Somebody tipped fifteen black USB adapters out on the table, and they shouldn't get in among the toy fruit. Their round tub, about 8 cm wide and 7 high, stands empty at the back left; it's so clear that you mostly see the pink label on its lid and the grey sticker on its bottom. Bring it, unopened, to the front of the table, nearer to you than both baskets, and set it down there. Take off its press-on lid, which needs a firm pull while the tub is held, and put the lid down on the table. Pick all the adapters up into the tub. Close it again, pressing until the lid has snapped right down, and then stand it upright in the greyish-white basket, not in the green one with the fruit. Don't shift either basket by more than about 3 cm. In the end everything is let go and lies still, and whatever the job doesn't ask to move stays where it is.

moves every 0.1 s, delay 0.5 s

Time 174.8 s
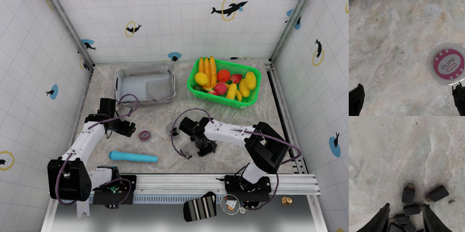C561 R522740331502600499454502589033 L429724360516591538591501458092

R499498500
R499498500
R499498500
R499498500
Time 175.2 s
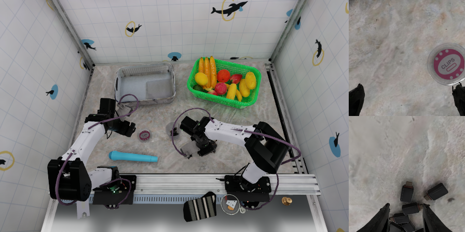C561 R522740331501600499455502589033 L429724360516591538591501458092

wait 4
R499507498500510500490
R498515497500519500490
R498516497500517500495
R498514498500511500500
R497512500500505500500
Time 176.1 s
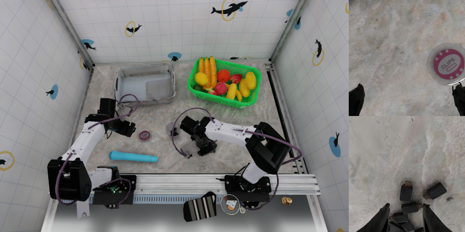C561 R522740332501600499455501589033 L429724360516591538591501458092

R497513499
R498514499
R499515498
R500513497
